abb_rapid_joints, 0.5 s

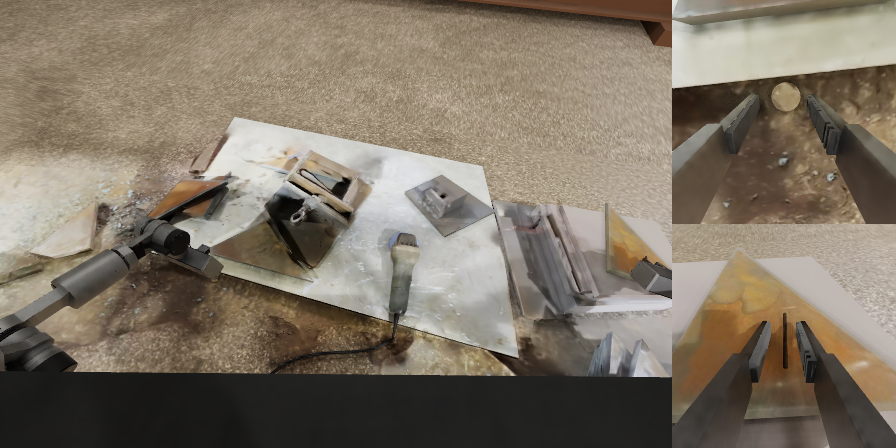R joints 107 -61 -47 -39 62 29 -66, 556 -804 142, 76 -35 -55, -41 -91 1, 22. L joints -113 -76 129 -58 -26 60 -2, 581 381 25, 16 -7 -98, -38 -92 0, 40. Torso joints 46. Base. Camera 148 -1 874, 59 1 -81, 1 -100 -1
T_ROB_R: MoveAbsJ [107.1,-61.0,-47.4,-39.0,61.5,28.9,-65.8], vmax, fine, tool0;
T_ROB_R: g_MoveTo 21.6;
T_ROB_L: MoveAbsJ [-113.3,-76.3,129.2,-57.6,-26.0,60.2,-2.1], vmax, fine, tool0;
T_ROB_L: g_MoveTo 39.8;
Set_torso [45.9];
Set_base [0.0,0.0,0.0];

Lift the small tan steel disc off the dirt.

T_ROB_R: MoveAbsJ [100.8,-62.6,-48.0,-59.1,45.5,37.2,-41.7], vmax, fine, tool0;
T_ROB_R: g_MoveTo 33.2;
T_ROB_L: MoveAbsJ [-114.2,-78.5,129.2,-50.3,-26.8,54.8,1.5], vmax, fine, tool0;
T_ROB_L: g_MoveTo 36.5;
